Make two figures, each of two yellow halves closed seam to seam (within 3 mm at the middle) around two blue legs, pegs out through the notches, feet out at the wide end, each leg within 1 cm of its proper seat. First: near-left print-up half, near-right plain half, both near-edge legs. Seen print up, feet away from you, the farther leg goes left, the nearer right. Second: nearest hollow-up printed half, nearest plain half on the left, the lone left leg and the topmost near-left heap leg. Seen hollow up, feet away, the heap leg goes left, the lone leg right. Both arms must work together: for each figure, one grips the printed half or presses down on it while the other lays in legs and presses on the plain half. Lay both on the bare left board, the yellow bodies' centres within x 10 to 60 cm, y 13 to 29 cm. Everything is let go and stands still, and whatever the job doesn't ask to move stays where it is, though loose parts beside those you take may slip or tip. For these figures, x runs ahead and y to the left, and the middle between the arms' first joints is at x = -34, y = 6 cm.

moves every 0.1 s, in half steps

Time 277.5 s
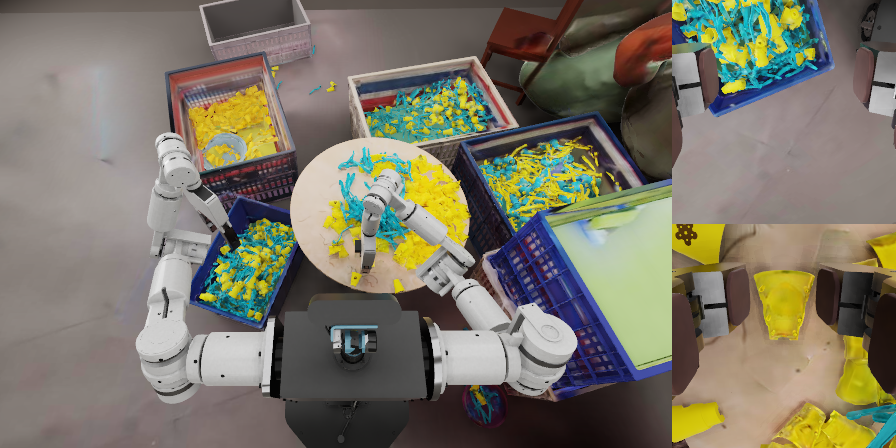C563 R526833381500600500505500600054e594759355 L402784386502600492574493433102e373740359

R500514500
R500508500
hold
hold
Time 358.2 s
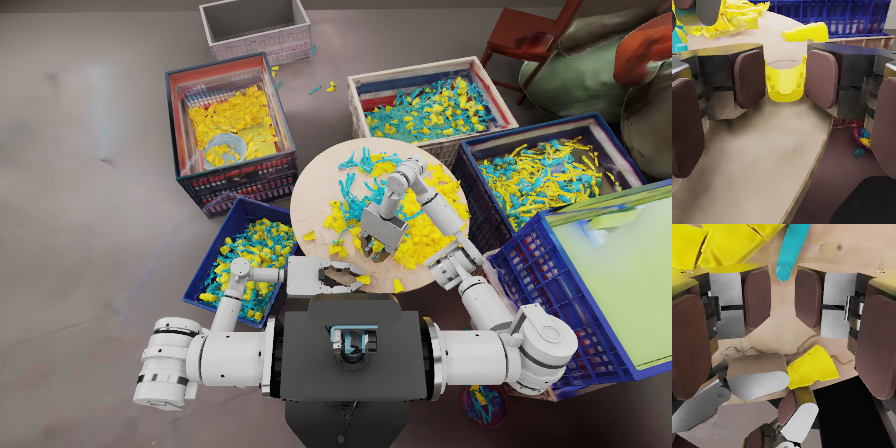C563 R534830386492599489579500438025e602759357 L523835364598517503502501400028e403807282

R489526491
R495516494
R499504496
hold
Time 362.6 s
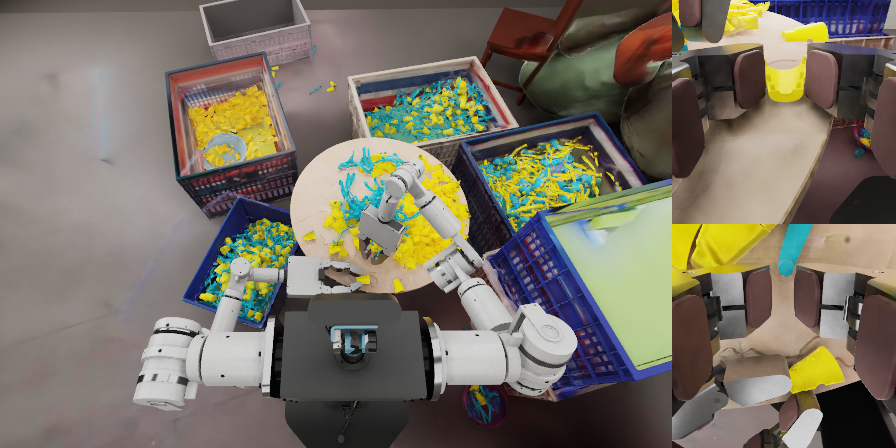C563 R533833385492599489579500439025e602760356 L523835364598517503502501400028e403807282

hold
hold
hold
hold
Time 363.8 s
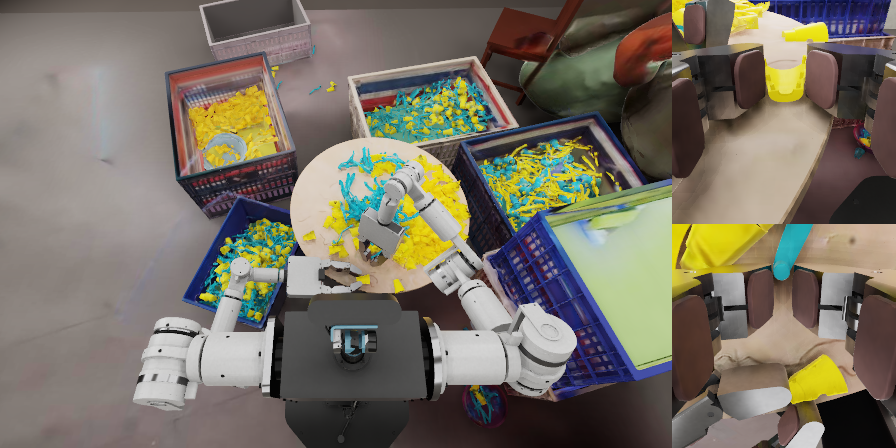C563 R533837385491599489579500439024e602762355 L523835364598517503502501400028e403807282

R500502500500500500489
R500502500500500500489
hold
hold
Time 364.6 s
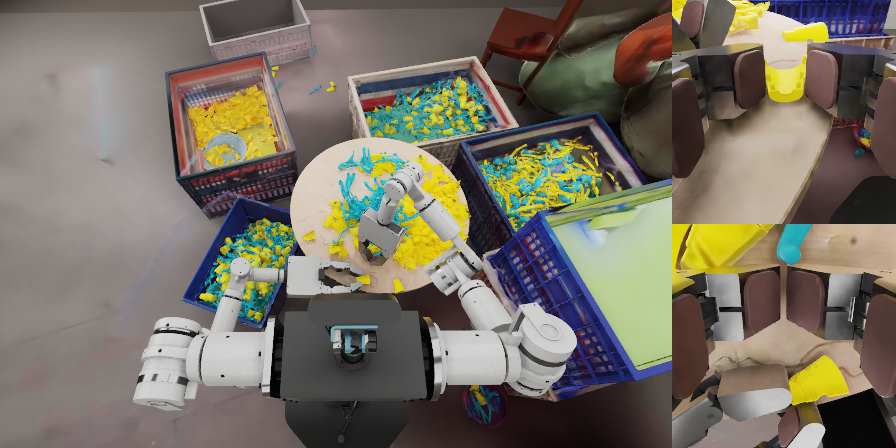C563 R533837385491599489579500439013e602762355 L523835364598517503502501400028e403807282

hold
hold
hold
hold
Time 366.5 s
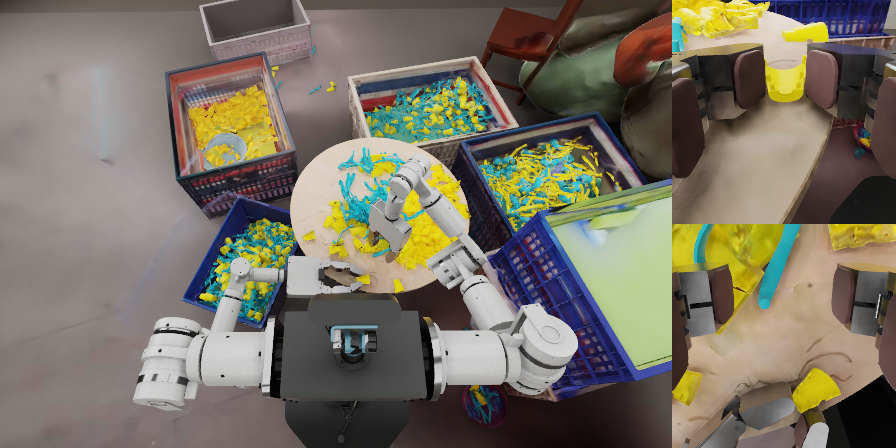C563 R545825391500600500561499421079e604758358 L523835364598517503502501400028e403807282

R522494512507516493500
R506498503e492504497
hold
hold
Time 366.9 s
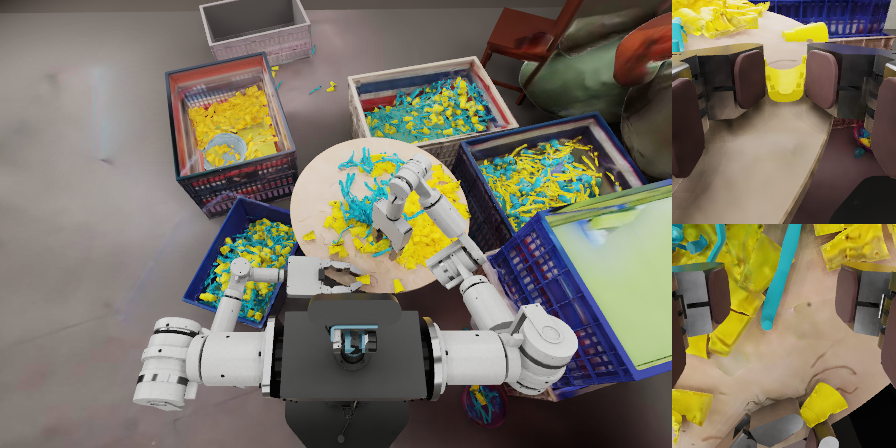C563 R547824393503600502558500418081e603758358 L523835364598517503502501400028e403807282

hold
hold
R488506492503470497487
R477512486506440495487
R471514483510430493487
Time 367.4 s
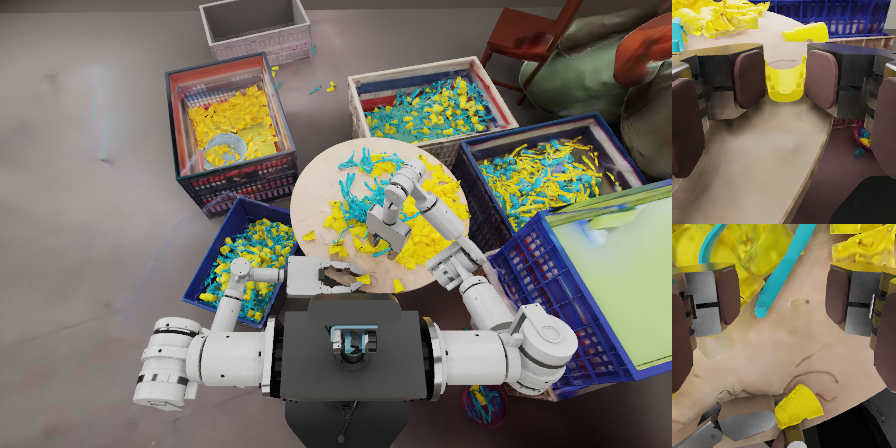C563 R545825392504600505574501433068e603758357 L523835364598517503502501400028e403807282

R471512483510430493486
R474514483509434495488
R475516485509438495486e501520489
R482518489506452497496e501524486
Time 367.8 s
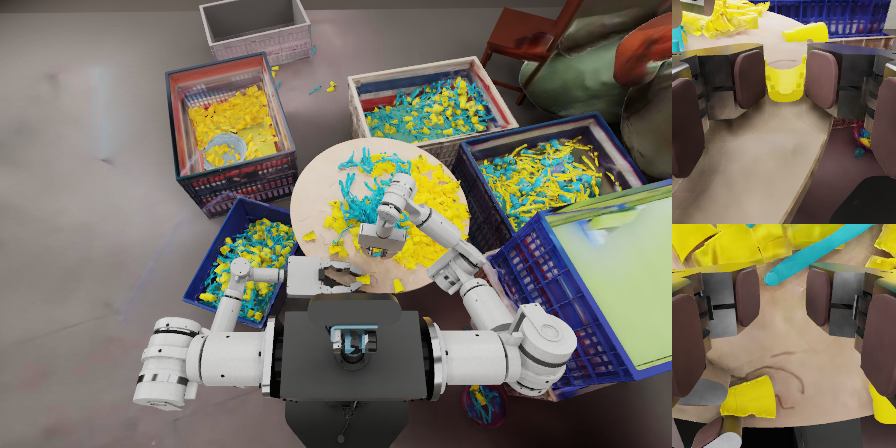C563 R538828388502599514598500482034e603761356 L523835364598517503502501400028e403807282

R485520492504466499492
R492522497504476499500
R493522498501480499493
R497514500500490500495
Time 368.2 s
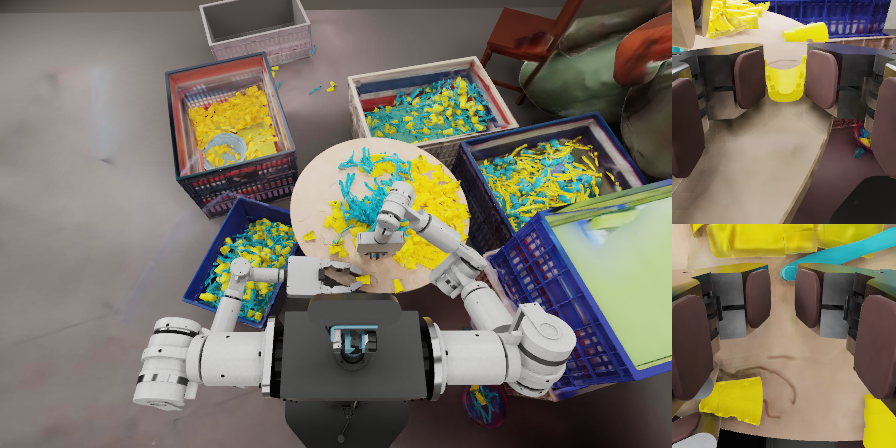C563 R536832387500599517600500499027e604763354 L523835364598517503502501400028e403807282

R500504500
hold
hold
hold
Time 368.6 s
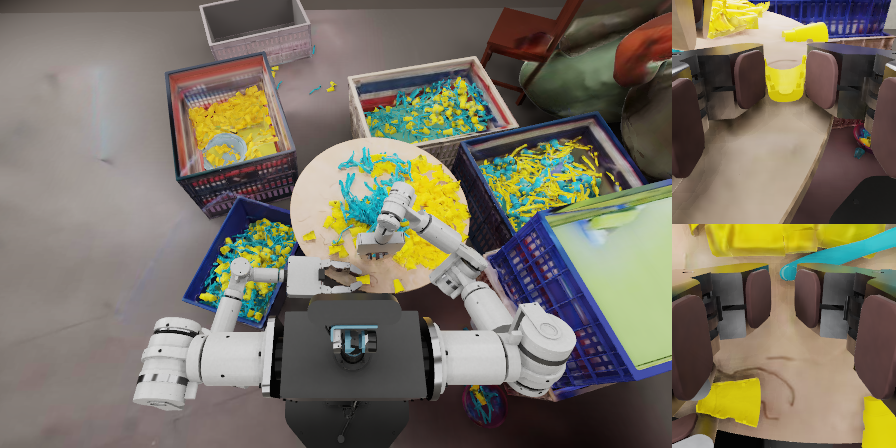C563 R536833387500599517600500500027e605764354 L523835364598517503502501400028e403807282

hold
hold
hold
hold
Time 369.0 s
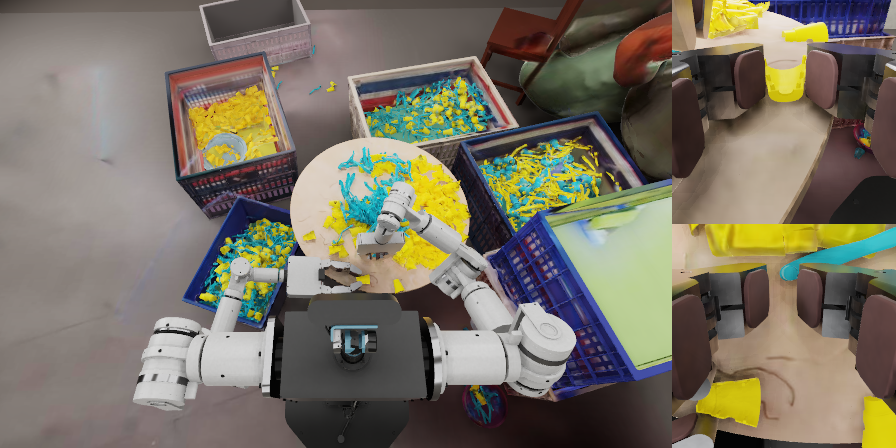C563 R536833387500599517600500500029e605764354 L523835364598517503502501400028e403807282

hold
hold
hold
hold
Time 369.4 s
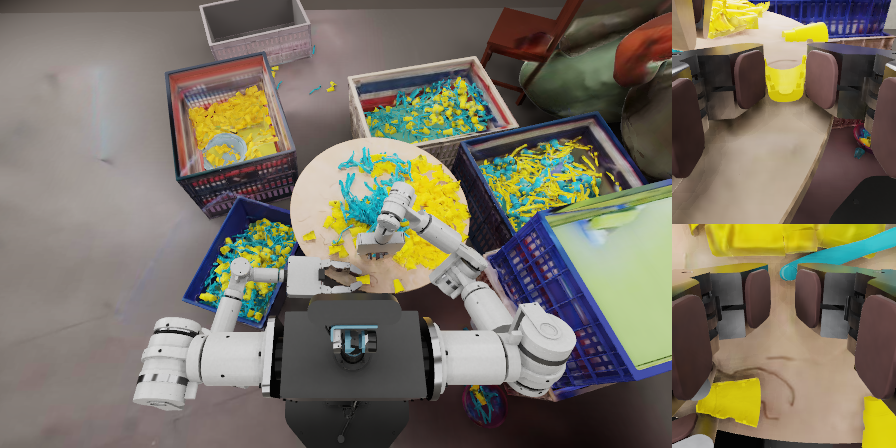C563 R536833387500599517600500500028e605764354 L523835364598517503502501400028e403807282

hold
hold
hold
hold
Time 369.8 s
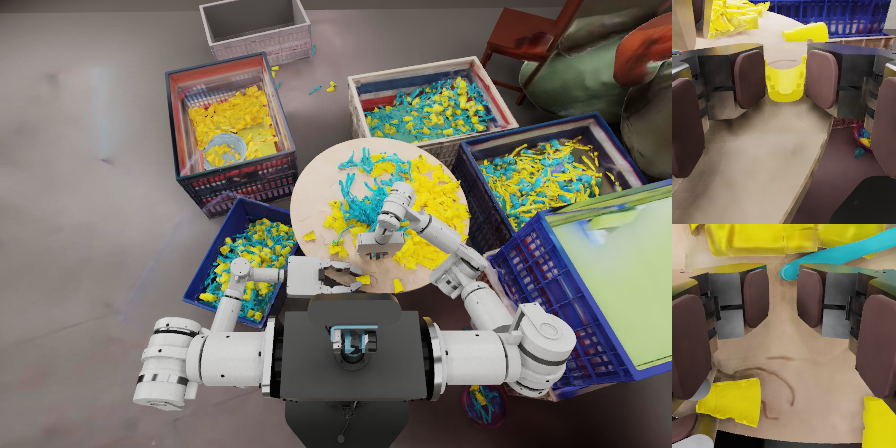C563 R536833387500599517600500500029e605764354 L523835364598517503502501400028e403807282

hold
hold
hold
hold
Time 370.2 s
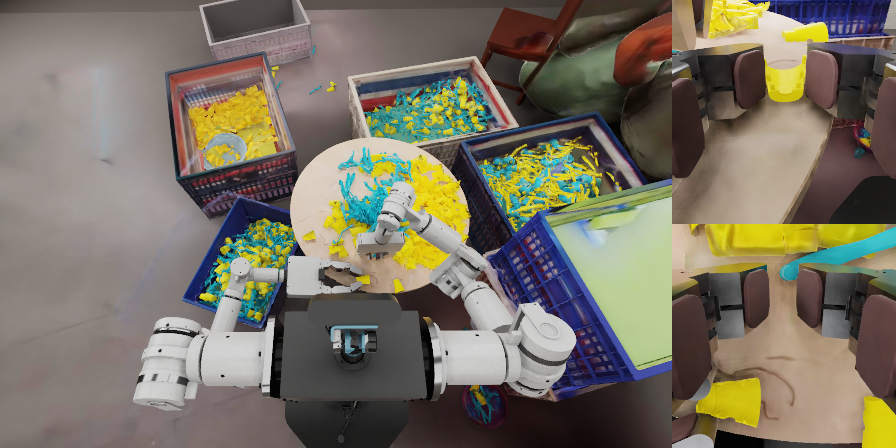C563 R536833387500599517600500500027e605764354 L523835364598517503502501400028e403807282

hold
hold
hold
hold
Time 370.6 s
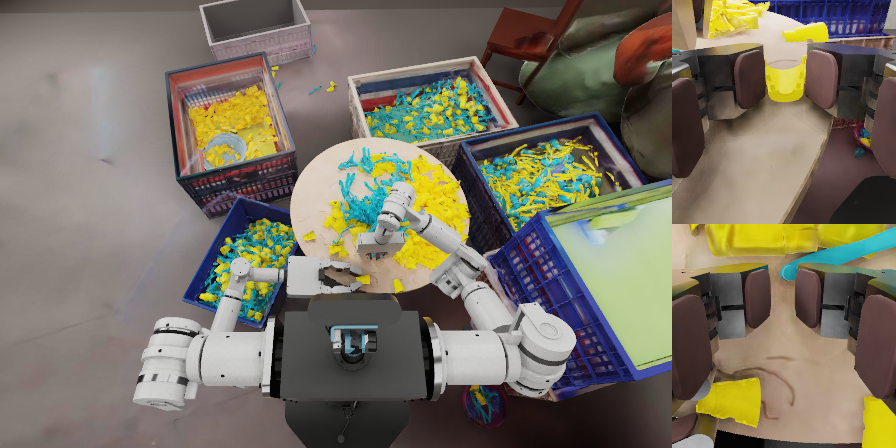C563 R536833387500599517600500500028e605764354 L523835364598517503502501400028e403807282

hold
hold
hold
hold
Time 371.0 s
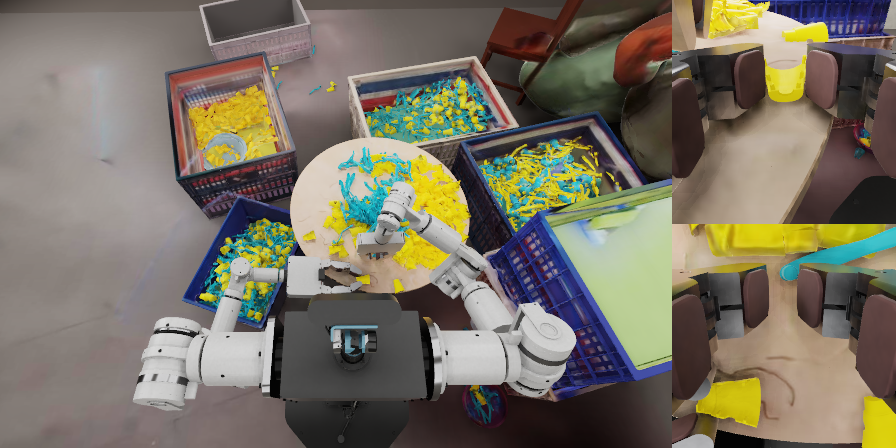C563 R536833387500599517600500500029e605764354 L523835364598517503502501400028e403807282

hold
hold
hold
hold
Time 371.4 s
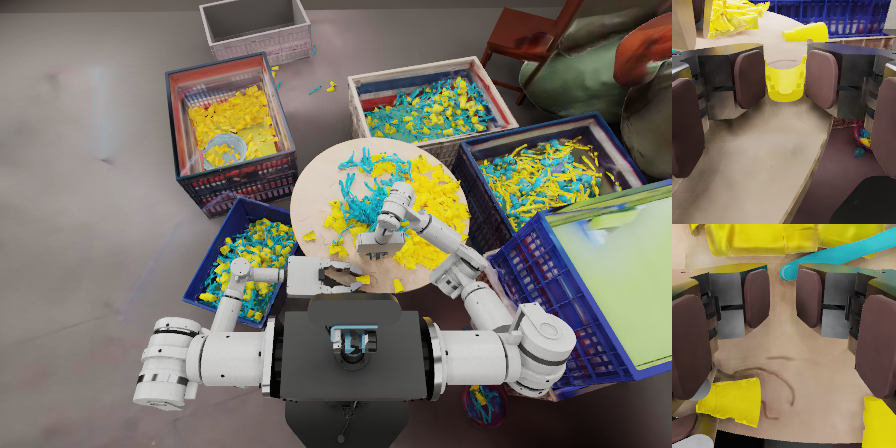C563 R536833387500599517600500500028e605764354 L523835364598517503502501400028e403807282

hold
hold
hold
hold
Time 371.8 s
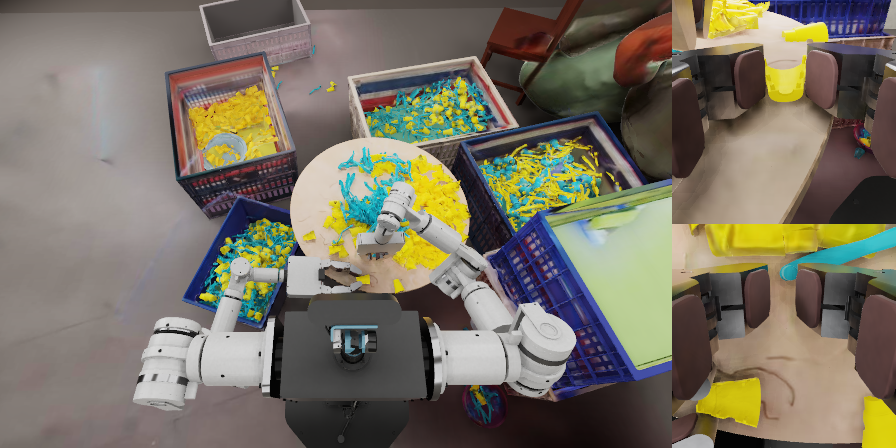C563 R536833387500599517600500500028e605764354 L523835364598517503502501400028e403807282

hold
hold
hold
hold
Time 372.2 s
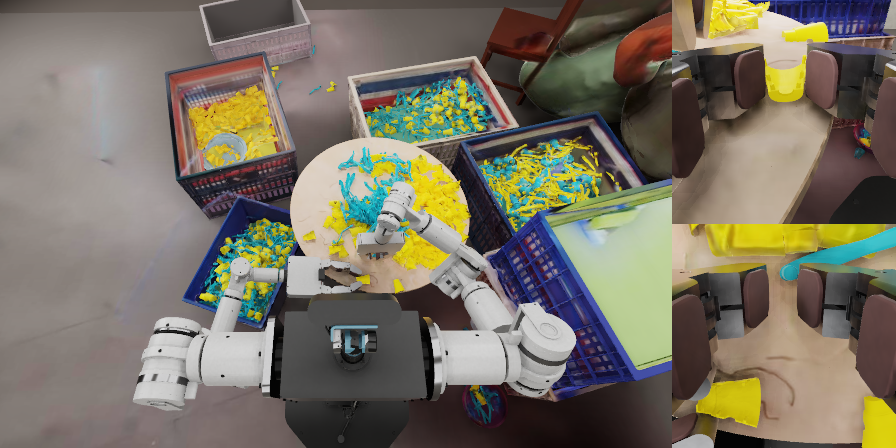C563 R536833387500599517600500500029e605764354 L523835364598517503502501400028e403807282

hold
hold
hold
hold
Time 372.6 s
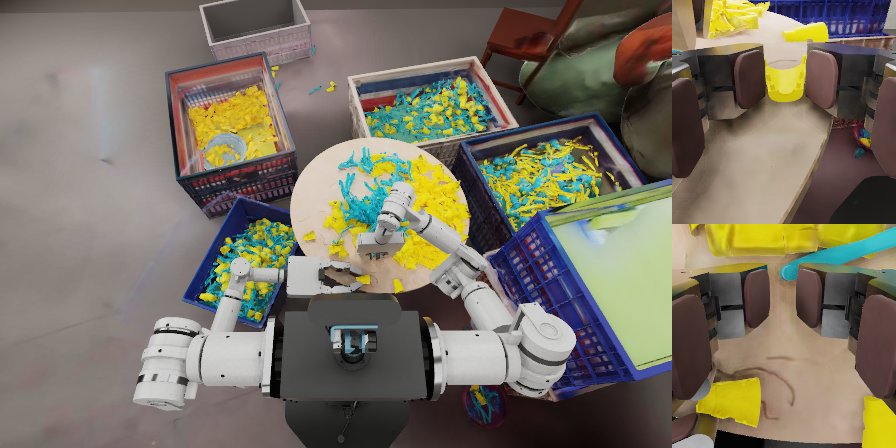C563 R536833387500599517600500500028e605764354 L523835364598517503502501400028e403807282

hold
hold
hold
hold
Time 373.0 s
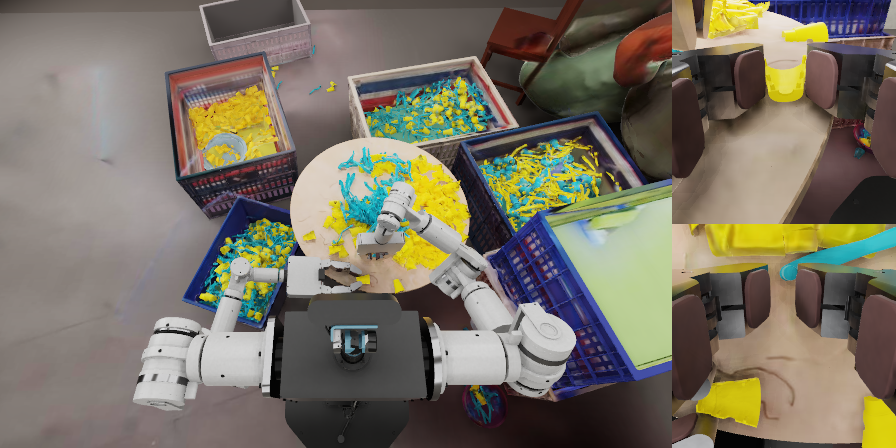C563 R536833387500599517600500500028e605764354 L523835364598517503502501400028e403807282

hold
hold
hold
hold
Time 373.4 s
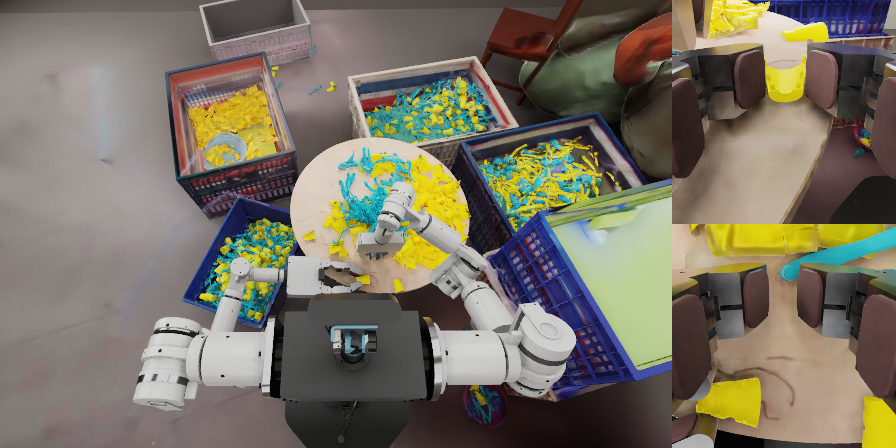C563 R536833387500599517600500500028e605764354 L523835364598517503502501400028e403807282

hold
hold
hold
hold
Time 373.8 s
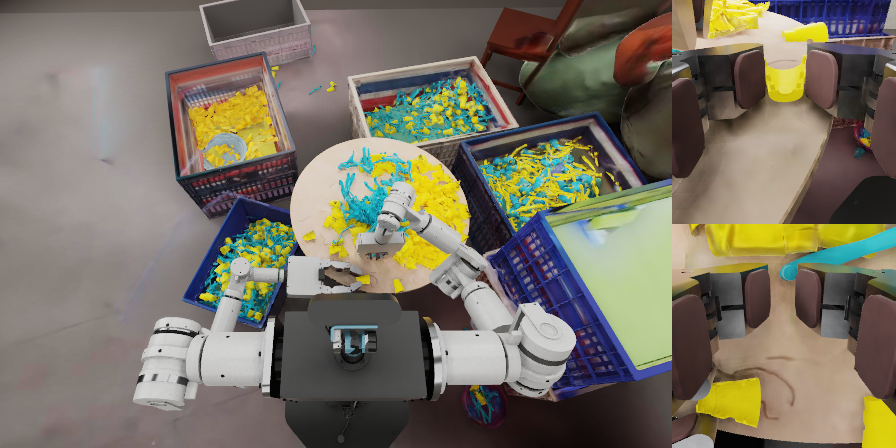C563 R536833387500599517600500500027e605764354 L523835364598517503502501400028e403807282

hold
hold
hold
hold
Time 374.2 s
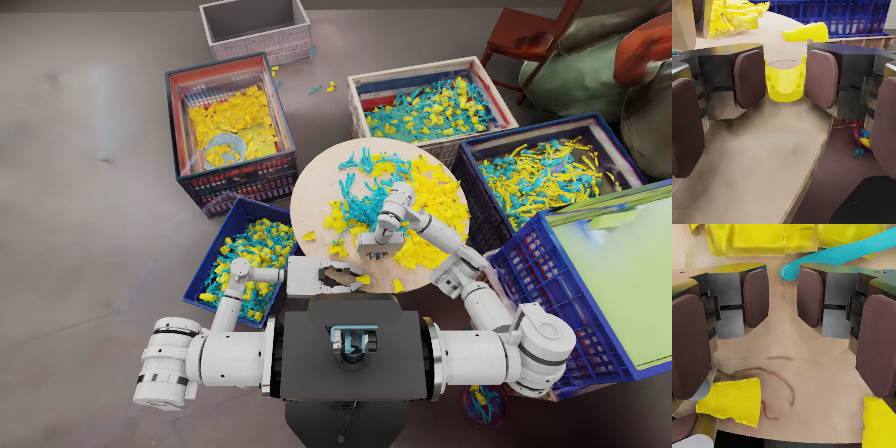C563 R536833387500599517600500500029e605764354 L523835364598517503502501400028e403807282

hold
hold
hold
hold
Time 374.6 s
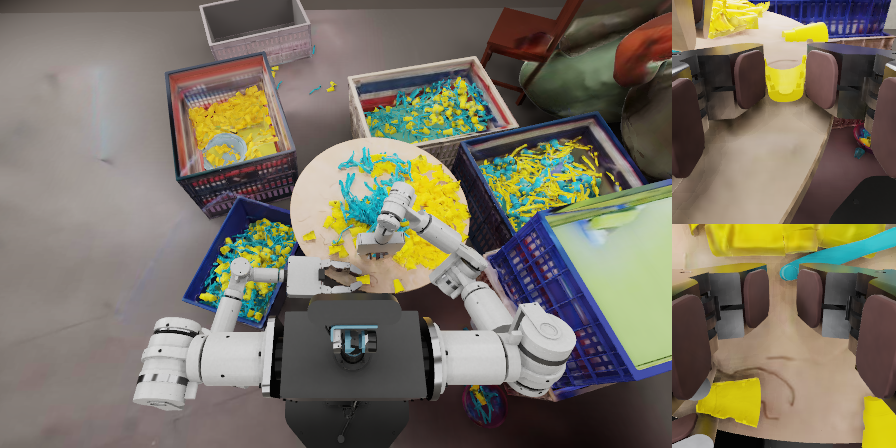C563 R536833387500599517600500500027e605764354 L523835364598517503502501400028e403807282

hold
R503500500
R504502502
R504504502
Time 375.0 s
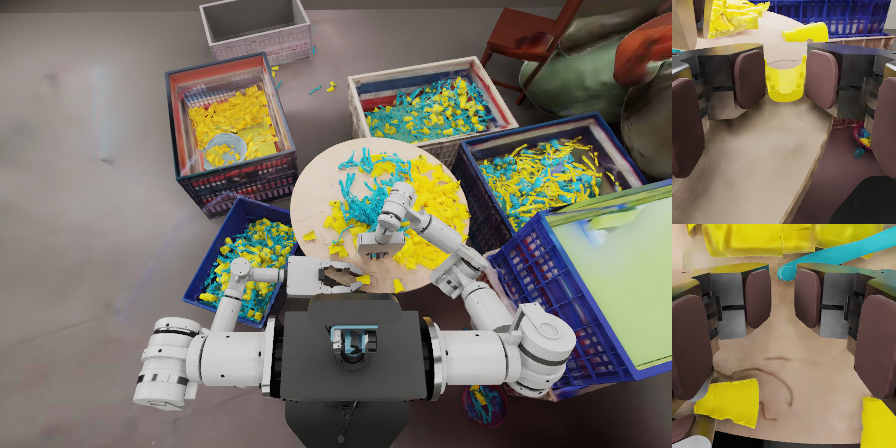C563 R537833387500599517600500500028e605764354 L523835364598517503502501400028e403807282

R504504502
R504502502
Re495512491
R500502500e492514491
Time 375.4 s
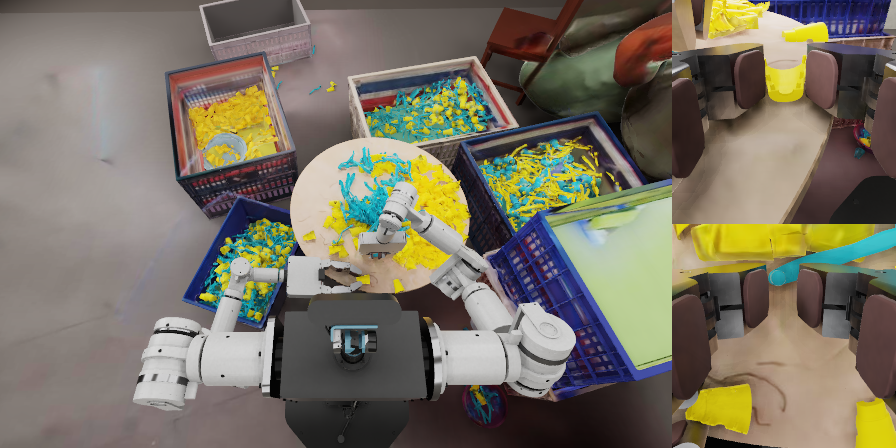C563 R538834388501599517600500500029e606765353 L523835364598517503502501400028e403807282

R496504498
R499506501
R501506501
hold
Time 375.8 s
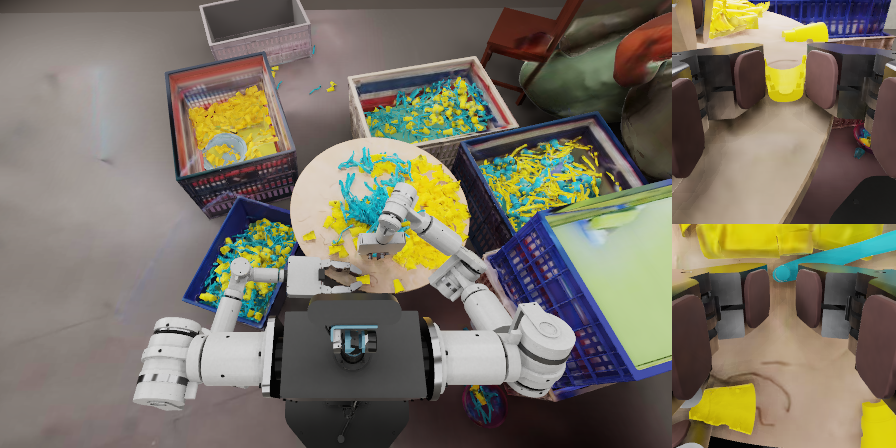C563 R537834388500599517600500500028e605766352 L523835364598517503502501400028e403807282

R501502501
R500500500
hold
R500498500
R500496500
R501496499
R501496499
hold
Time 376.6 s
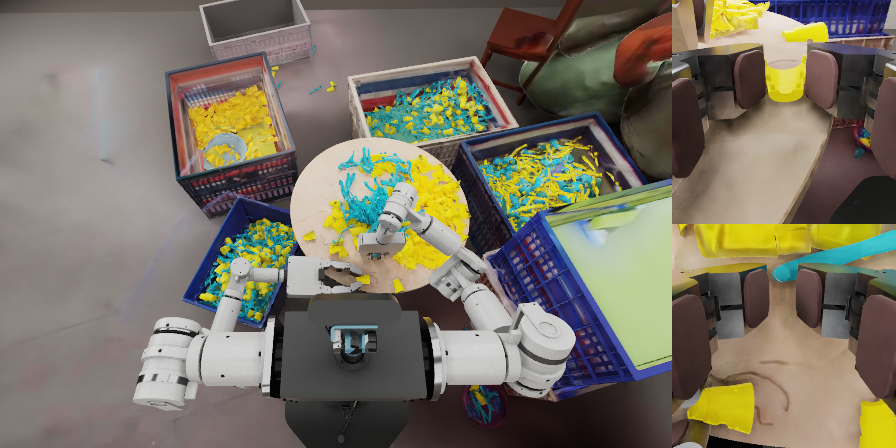C563 R537834387500599517600500500028e605766352 L523835364598517503502501400028e403807282

hold
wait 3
R499494499
R499488499
R501484499501506501500
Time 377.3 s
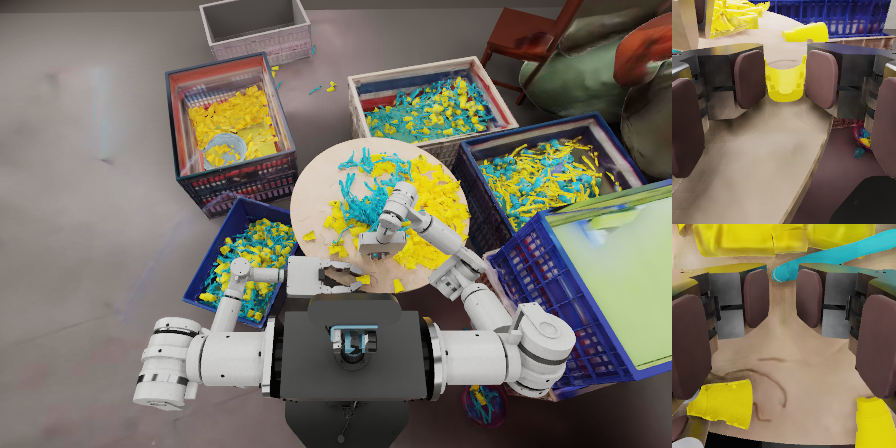C563 R538833387500599517600500499028e605766353 L523835364598517503502501400028e403807282

R503484500503512506500
R507486502506530513500
R511486503509548519500
R515488505512556522500
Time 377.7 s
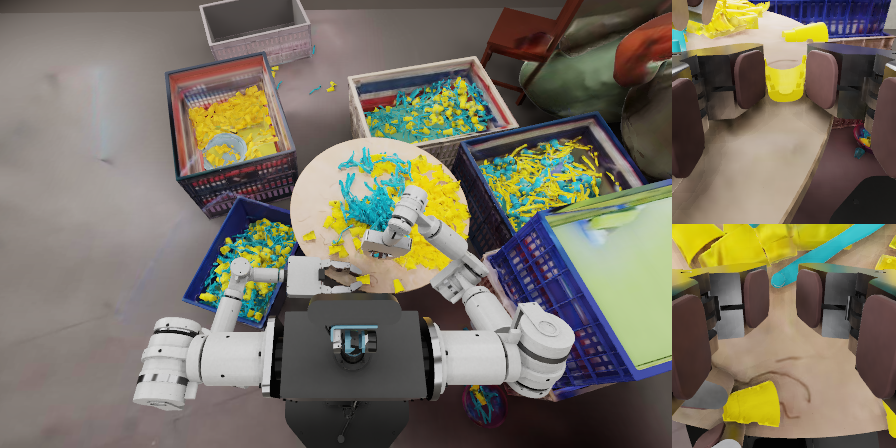C563 R539829388495597523596511473028e608770350 L523835364598517503502501400028e403807282

R518488505511560525500
R518492502510560523500
R520494504510560523500
R518500502512560522500e528520480
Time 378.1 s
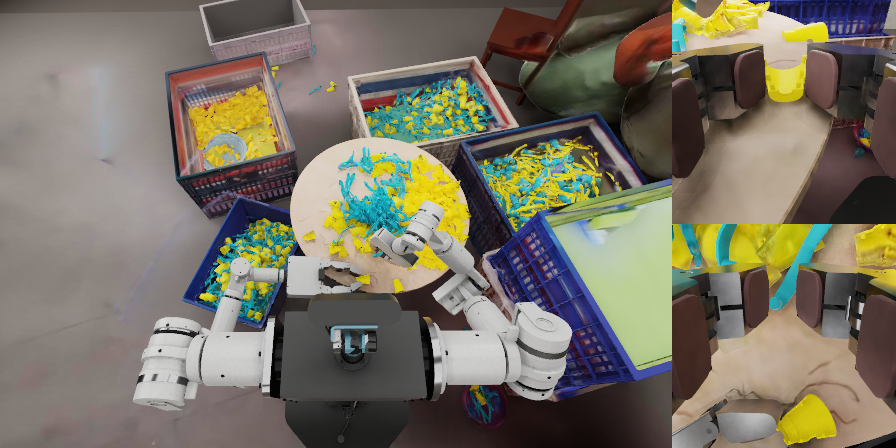C563 R543827389492594534569530435028e610779342 L523835364598517503502501400028e403807282

R521504500512560522500e531516483
R525506504513556520500
R521508502512554522500
R513512499506536516500e520510487
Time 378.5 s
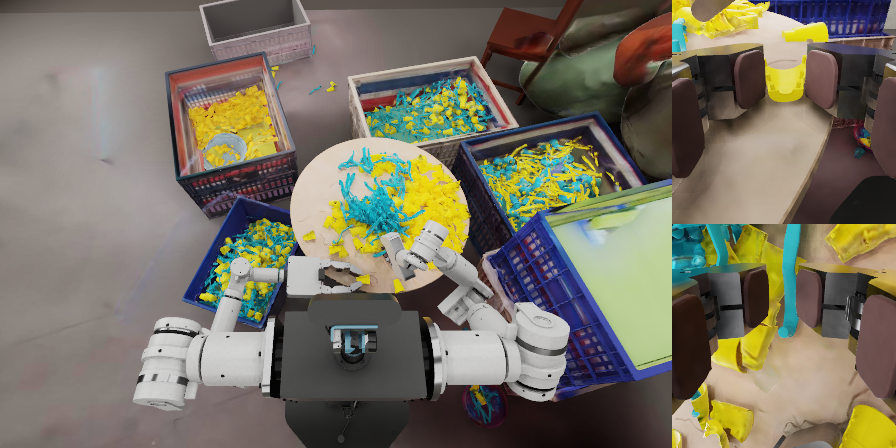C563 R548828390494589545532544416028e614783337 L523835364598517503502501400028e403807282

R506514500504520510500e529494506
R508508506503508503500
R504502502
hold
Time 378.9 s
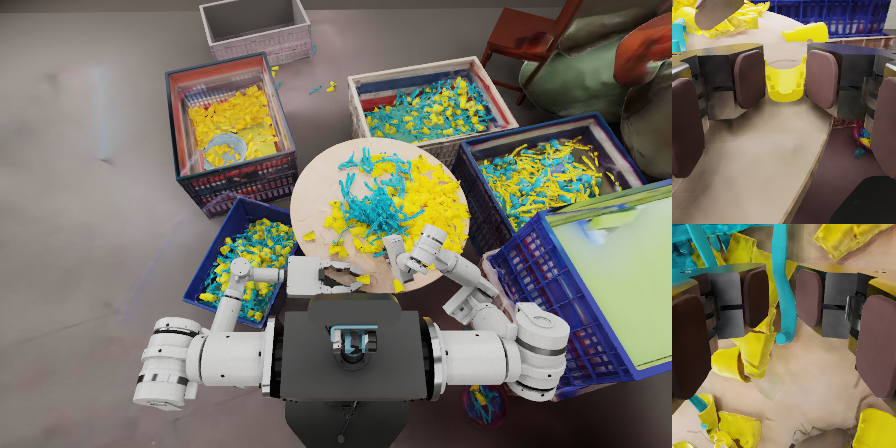C563 R549830391494588546526546415028e618782338 L523835364598517503502501400028e403807282

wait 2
R499502501
R500504503
R500504503e519476524
R500504503e525468531
R504502507
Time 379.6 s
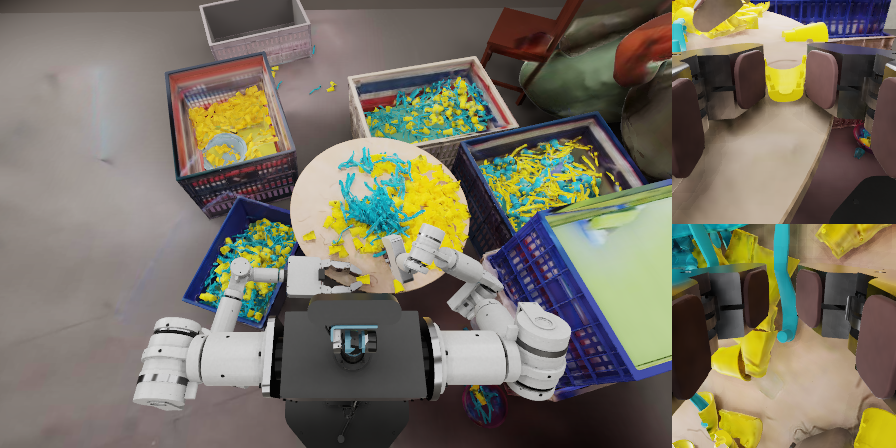C563 R548830391494588547526547415028e621779341 L523835364598517503502501400028e403807282

R501504504501500499500
R500504503e517474522
Re522464531
R504502507
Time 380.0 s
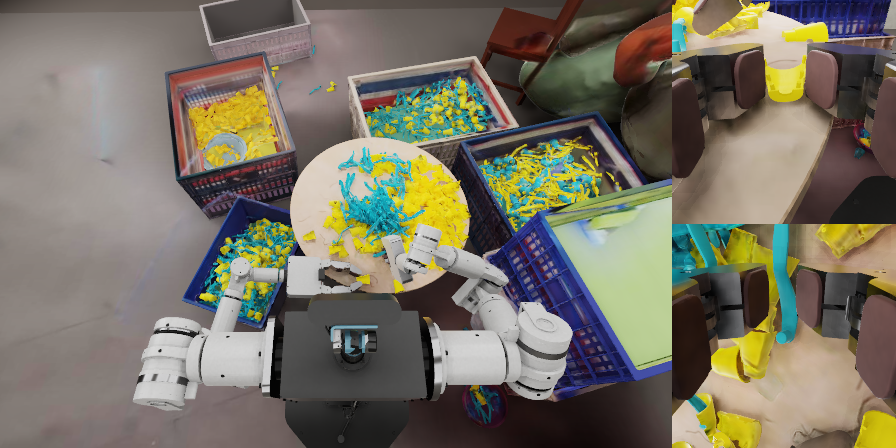C563 R548831391494588547526547416028e624775345 L523835364598517503502501400028e403807282

R503504506
R500504503e511484512
R500504503e511482515
R503504506
